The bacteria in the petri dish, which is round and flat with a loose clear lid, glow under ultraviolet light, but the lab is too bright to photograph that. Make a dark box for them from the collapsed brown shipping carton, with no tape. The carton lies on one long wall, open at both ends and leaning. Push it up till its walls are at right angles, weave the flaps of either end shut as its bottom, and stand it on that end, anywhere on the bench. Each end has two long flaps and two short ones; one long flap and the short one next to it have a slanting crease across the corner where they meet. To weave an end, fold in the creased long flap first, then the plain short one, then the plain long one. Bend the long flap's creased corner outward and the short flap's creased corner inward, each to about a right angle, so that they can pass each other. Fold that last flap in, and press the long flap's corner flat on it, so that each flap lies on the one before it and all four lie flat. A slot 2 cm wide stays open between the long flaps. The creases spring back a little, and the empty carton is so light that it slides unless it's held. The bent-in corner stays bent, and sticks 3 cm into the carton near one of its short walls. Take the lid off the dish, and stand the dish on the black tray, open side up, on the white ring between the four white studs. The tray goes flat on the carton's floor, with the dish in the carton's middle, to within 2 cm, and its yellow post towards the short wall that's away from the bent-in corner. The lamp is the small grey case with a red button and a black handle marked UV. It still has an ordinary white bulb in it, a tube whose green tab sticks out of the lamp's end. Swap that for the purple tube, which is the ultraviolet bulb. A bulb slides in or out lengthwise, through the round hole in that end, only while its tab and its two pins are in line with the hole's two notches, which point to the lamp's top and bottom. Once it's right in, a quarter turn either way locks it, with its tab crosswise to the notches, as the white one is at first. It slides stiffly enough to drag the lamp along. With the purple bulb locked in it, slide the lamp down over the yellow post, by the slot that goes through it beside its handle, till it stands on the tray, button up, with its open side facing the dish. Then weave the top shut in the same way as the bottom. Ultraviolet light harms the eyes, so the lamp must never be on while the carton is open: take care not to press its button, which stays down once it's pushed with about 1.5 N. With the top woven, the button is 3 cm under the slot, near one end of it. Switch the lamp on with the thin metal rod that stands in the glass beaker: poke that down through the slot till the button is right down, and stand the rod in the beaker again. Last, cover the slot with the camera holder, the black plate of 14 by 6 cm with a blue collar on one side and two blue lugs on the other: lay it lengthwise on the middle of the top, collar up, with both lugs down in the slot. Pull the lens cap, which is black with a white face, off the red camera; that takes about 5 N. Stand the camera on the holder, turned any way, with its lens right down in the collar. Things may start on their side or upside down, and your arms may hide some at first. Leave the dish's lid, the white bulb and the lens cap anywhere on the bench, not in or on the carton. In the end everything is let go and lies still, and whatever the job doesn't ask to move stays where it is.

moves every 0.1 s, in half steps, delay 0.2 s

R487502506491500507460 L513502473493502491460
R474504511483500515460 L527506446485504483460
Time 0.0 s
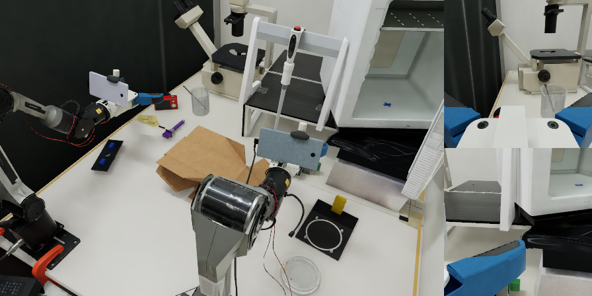C544 R552657423543510590590497457143 L434659496552503585585503447144

R469498514480500518460 L532504433483504478460
R469488514481500523460 L534494428482504474460
R469486514482498525460 L533490425479504471460
R470488512484498524470 L530488432480504473460
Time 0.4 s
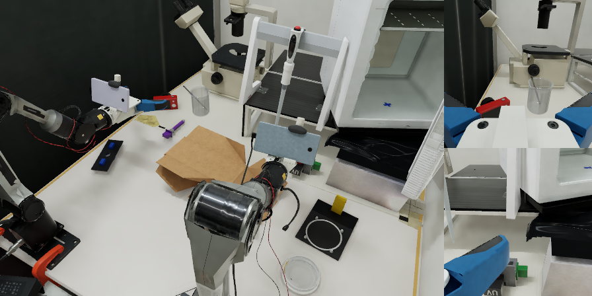C544 R549660424542522588590500457089 L438663488555507583584494446087

R468492511485496527486 L530488432478504472463
R468492511487494529495 L532492429477504472479
R470490512489494528500 L530494432478504474494
R468488511489492528500 L531494431478504474500
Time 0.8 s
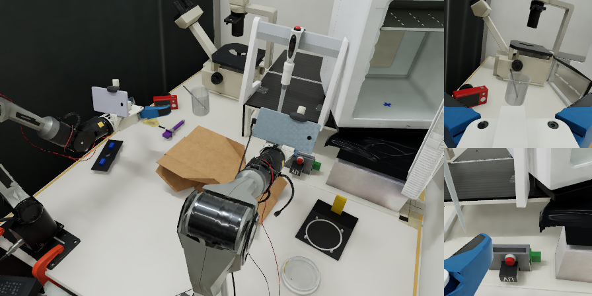C544 R544660426537538585590508458051 L444663476558509581580477445030

R470486510489490528500 L533494427476506474500
R476488508492492527500 L528494432478506474500
R473492509491490529500 L529496430476506474500
R470500510490486531500 L531496426474508473500
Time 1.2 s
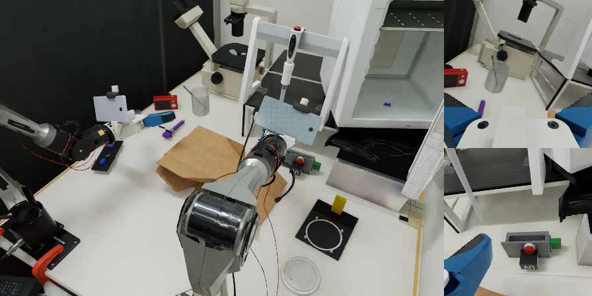C544 R539659428526549584590520461050 L450664464562512578575461446027

R470502510491486529500 L528492434475506475500
R469500509493484529500 L528490432473506475500
R468498511492484531500 L531492426471508476500
R470498510495484530500 L526494433474506477500
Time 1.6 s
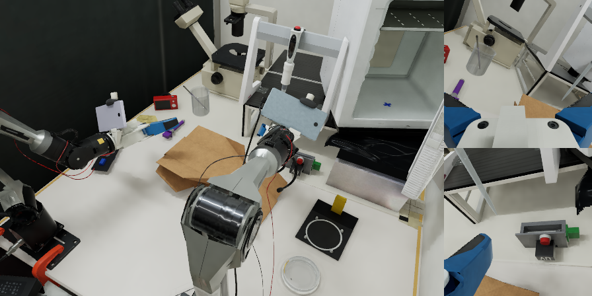C544 R535659429513556582588531465050 L455664452567514573567446449027

R469496509495482530500 L527496431472508478500
R467496509497480531500 L529494425470508478500
R469494507497482529500 L525492435472506478500
R467494509499480530500 L527494431469506480500
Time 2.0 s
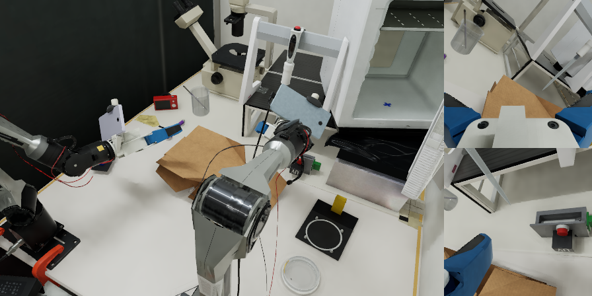C544 R531660430497560580585544470050 L460664440572517568559433455027

R467492509501478530500 L530494428467506479500
R469490507502480529500 L528490434471506480500
R467490507504478529500 L530486432469506480500
R466488506506476530500 L534486428466506478500
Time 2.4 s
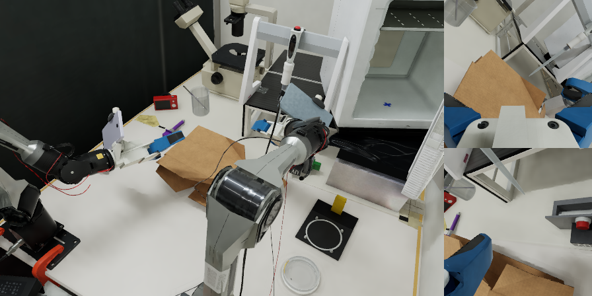C544 R528660431480559578579557477050 L465665428576521562551422463027

R470488506504478527500 L532486433469506481500
R466486504506476528500 L533490431466504483500
R468484505508474529500 L535494426463504484500
R471484504509478527500 L532496433467504485500
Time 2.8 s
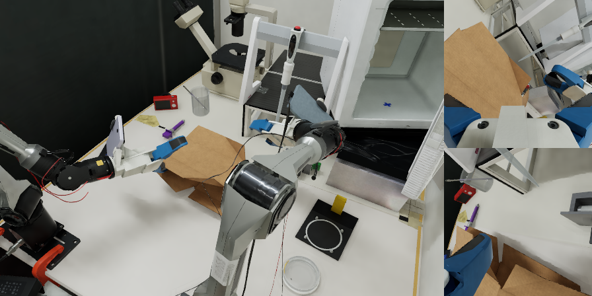C544 R525661432464554576572568486050 L470664417580523556543413474027

R478484502506486517500 L533502431464502488500
R483484500505492510500 L535506426461502489500
R487482499504496506500 L533506431465500491500
R491482501502496505500 L532520433464498495500
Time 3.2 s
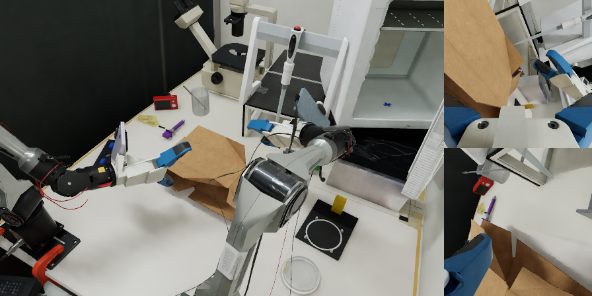C544 R522661433451548573565576494050 L475664406582526550537408489027

R492484499 L534532434462494498500
R492486499 L532534439465494497500
R492490499 L528550455465488502500
R496494500 L524566471464482505500
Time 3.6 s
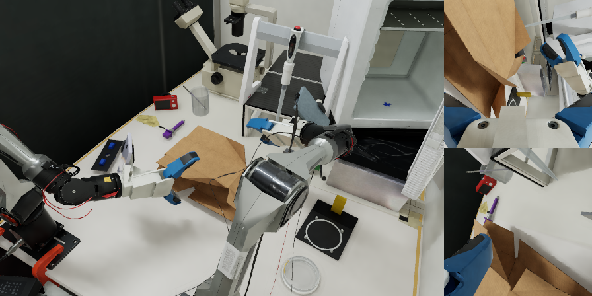C544 R522660433450547573565576496050 L480668395582534546535407506027

R497496501 L518554481471484504500
R500498500 L512556492471480504500
L510554497473478503500
L511550498475480503500
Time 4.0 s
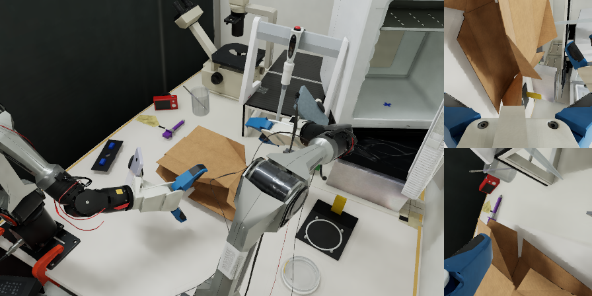C544 R521659433449546573563577496050 L483677391576544548537410523027

L509544499478482502500
L507536498482486502500
L507530498485486501500
L507526498487488499500
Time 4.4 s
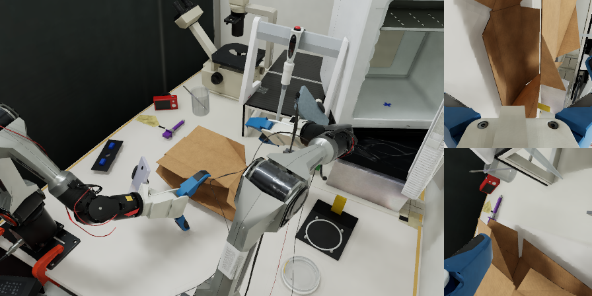C544 R521659433449546573563577496050 L484686392570551551537414536027

L507520498488490498500
L506516500488492498500
L506514500490492498500
L506514500490492498500
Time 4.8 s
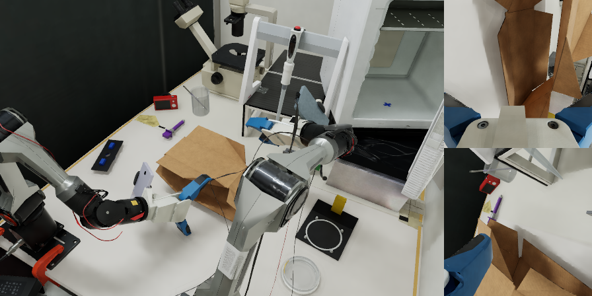C544 R521659433449546573563577496050 L484691392566554552536416541027

L507514498490492498500
L507508498493494497500
L505502498493496497500
L505498498493498497500
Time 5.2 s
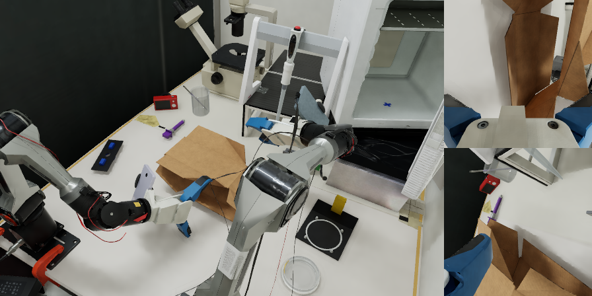C544 R521659433449546573563577496050 L484693393564556553536418544027

L505498498495498496500
L506496496495498496500
L506496496495498496500
L506496496
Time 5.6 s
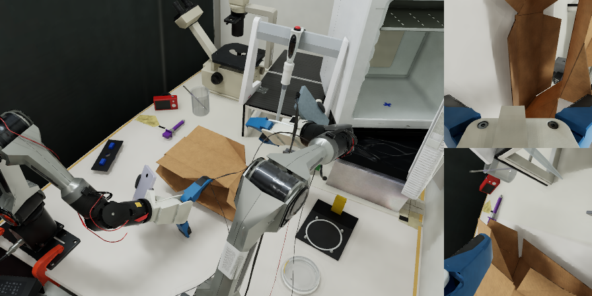C544 R521659433449546573563577496050 L484694393563557553535418546027

L503498497
hold
hold
hold
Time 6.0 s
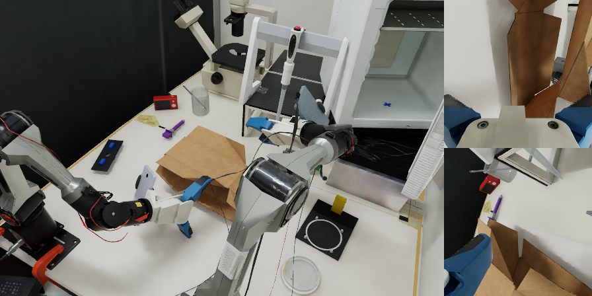C544 R521659433449546573563577496050 L485693393564557552534418547027

hold
L513510509
L523518519
L527524523
L522516515
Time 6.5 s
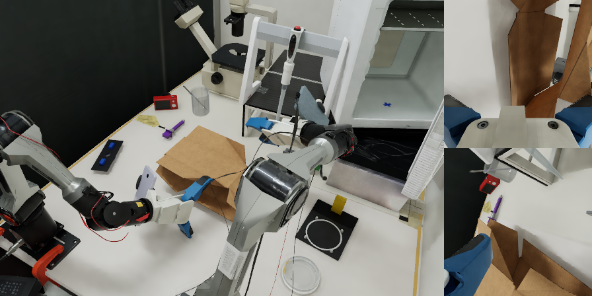C544 R521659433449546573563577496050 L486694393563557552533419548027

L519512512
L517510511
L517510511
L517510511
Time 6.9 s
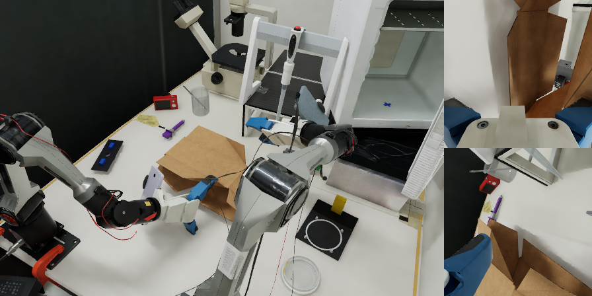C544 R521659433449546573563577496050 L489697396563557552533419548027

L515510510
L513510509
L513510509
L512506509
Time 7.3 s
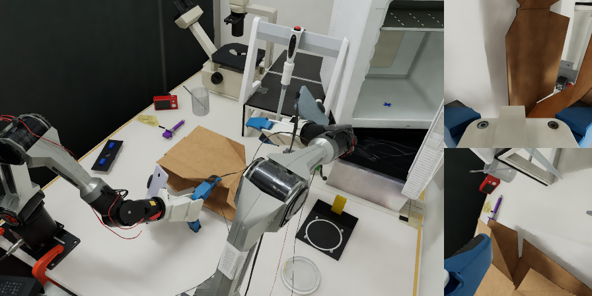C544 R521659433449546573563577496050 L491699398563557552533419548027

L507502505
L504500501
hold
hold
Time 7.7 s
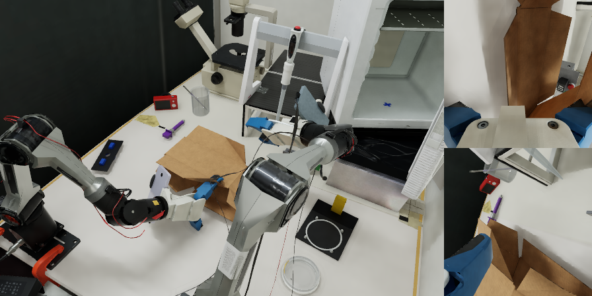C544 R521659433449546573563577496050 L492700399563557552533419548027

L503500499502502501473
L502500501502502501473
L502500501502502501488
hold
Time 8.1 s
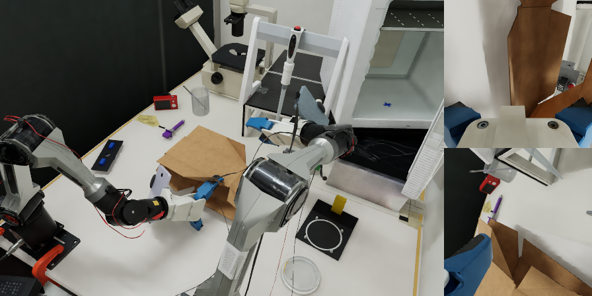C544 R521659433449546573563577496050 L493700399563557552534419548007

hold
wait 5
L494500504500508500498
L488500508500518500498
L483500511500524500498
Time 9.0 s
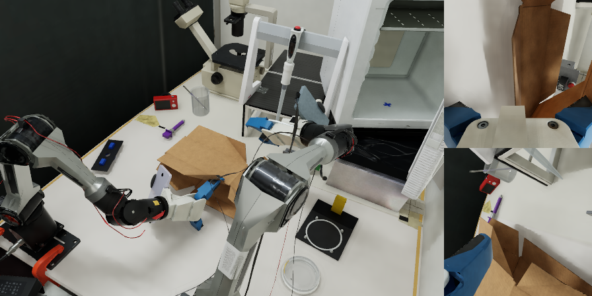C544 R521659433449546573563577496050 L493700399564557552534419547002

L483496511499526497498
L483494511499528497498
L482494508499528497498
L483492506499528497498
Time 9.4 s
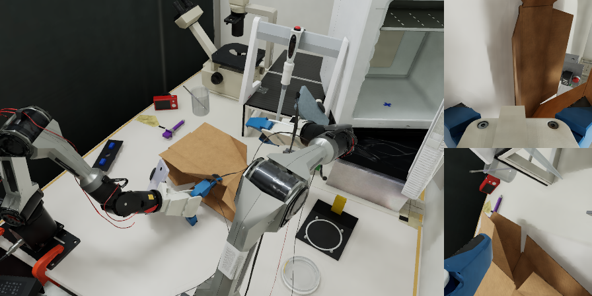C544 R521659433449546573563577496050 L490702402569557544541419542002

L483492504499528497498
L483492504499528497498
L483492504499528497498
L481494504499530497498
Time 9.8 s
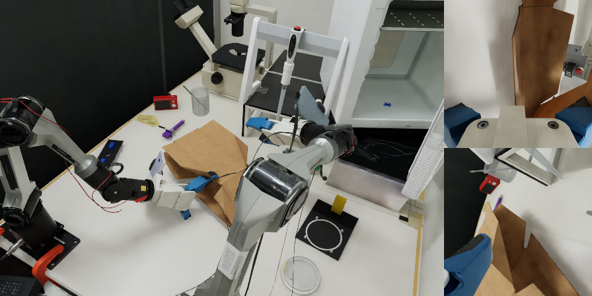C544 R521659433449546573563577496050 L487702404575557532547419535002

L481494505498530499498
L480494503498528499498
L480496503500528500498
L480496503501528498498
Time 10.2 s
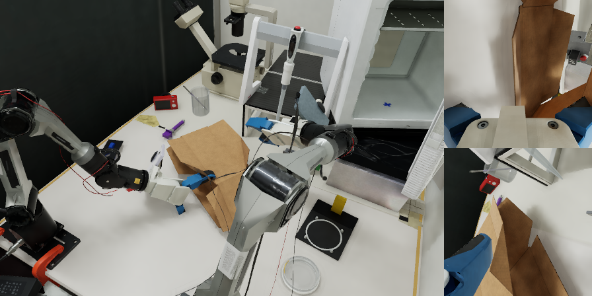C544 R521659433449546573563577496050 L484702406580557519552419527002

L479496505498528499498
L481496504498528499498
L481498504498528499498
L484498502499528497498
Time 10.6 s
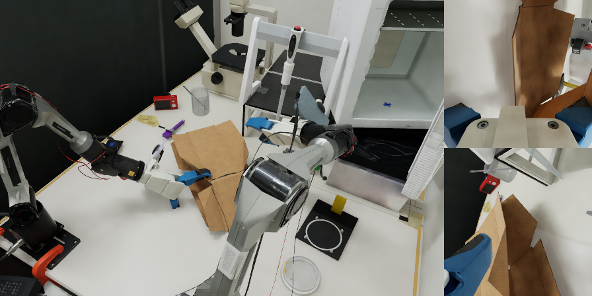C544 R521659433449546573563577496050 L481702409581558507556419518002

L487500499499526497498
L489500496498522499498
L489500496498520499498
L489500496498520499498
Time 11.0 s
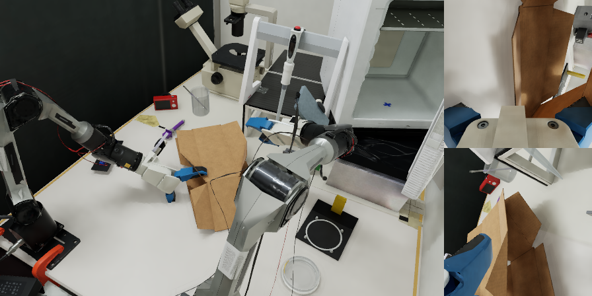C544 R521659433449546573563577496050 L478702411582558495558419510002

L489500496498520499498
L494500493496514499498
L497500490496508499498
L500500489
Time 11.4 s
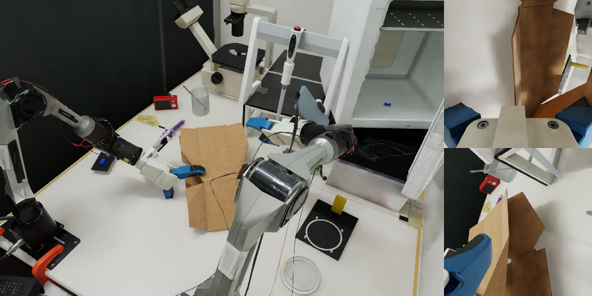C544 R521659433449546573563577496050 L476702412581558488558419505002

L502500490
L502500490
L502500490
L501500492
L501500492
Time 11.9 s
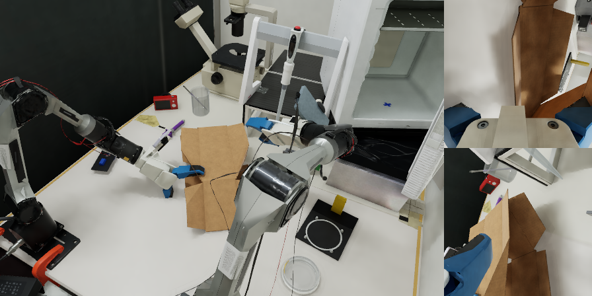C544 R521659433449546573563577496050 L476702412581557486558419503002

L500500494
L500500496
hold
hold
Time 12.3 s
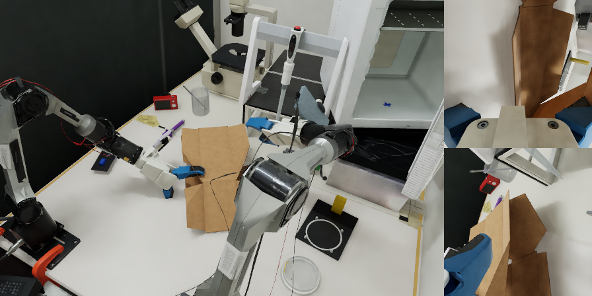C544 R521659433449546573563577496050 L476702412581557485558418503002

hold
R500528504500496500500
R501558509500492500500
R501560509500492500500
R495568513502490501500
R491570518502490501500
R492554516502492501500
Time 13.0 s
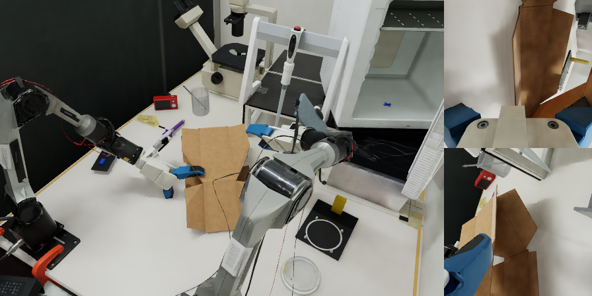C544 R521667434446546570562578497050 L476702412581557485558418503002

R475542531504490501500
R459532546506490502500
R445526558506490502500
R443526559505490504500
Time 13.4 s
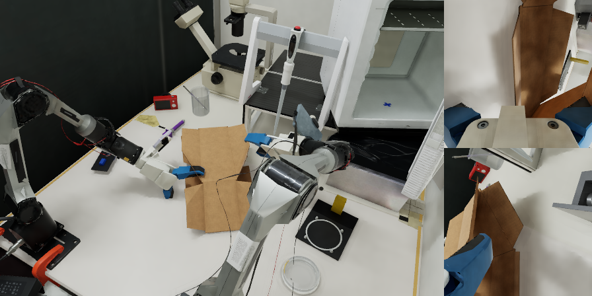C544 R519676437441544568561580500050 L476702412581557485558418504002

R448520557504494501500
R453516555
R470508538
R485504522
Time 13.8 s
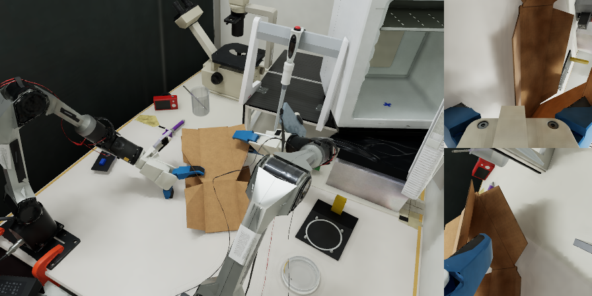C544 R510681445437542565559581505050 L476702411581557485558418504002

R495500509
R500500504
R500500504500502500470
R500500504500502500470
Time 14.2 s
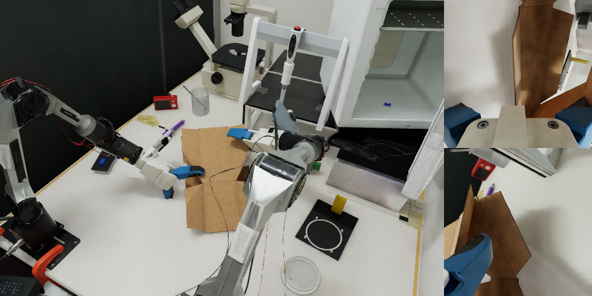C544 R507681449437542565559580506050 L476702411581557485558418504002

R501500503500502500484
hold
hold
hold
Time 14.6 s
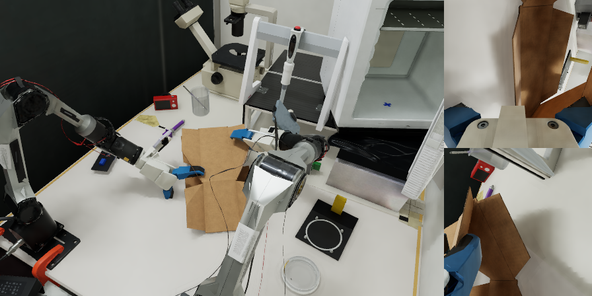C544 R508681449437542566560580506021 L476702411581557485558418504002

hold
R498502499499500502479
R498500499500500500479
R498500499500500500493
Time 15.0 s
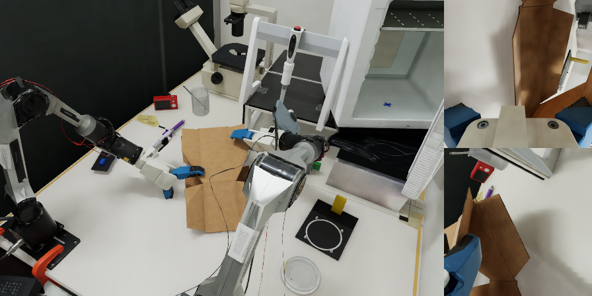C544 R508682449438542566560580506015 L476702411581557485558418504002

hold
hold
hold
hold
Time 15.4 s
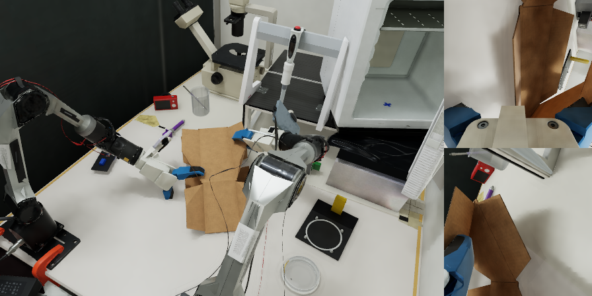C544 R508681449438541566559581505002 L476702411581557484558418504002

hold
R501480481500498494499
R502462462501498487499
R503448443500498483499
R501444432501498481499 L500500506
R504452424501498481499 L500500506
R505462420501498481499 L500500506
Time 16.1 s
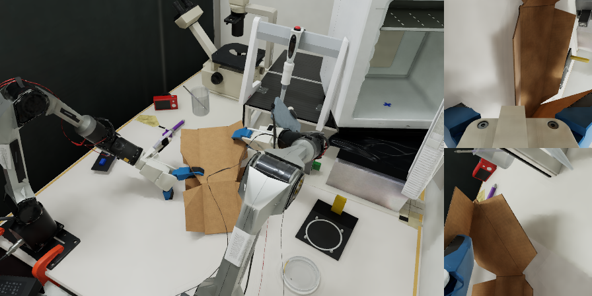C544 R507676444440544567563577505002 L476702410581556484558418504002

R506476423500498483499 L500500506
R508486430500498483499 L500500506
R506492440499496485499 L500500506
R505500459500496489499 L500500504
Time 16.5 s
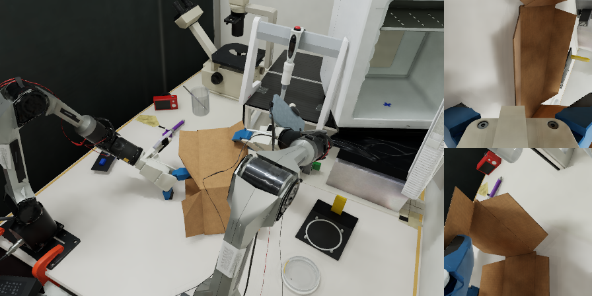C544 R508668433444548568569572506002 L476702410581557484558418503002

R505504464499496491499 L500500504
R505506465499496491499
R505506465497496490499
R504508467497496490499
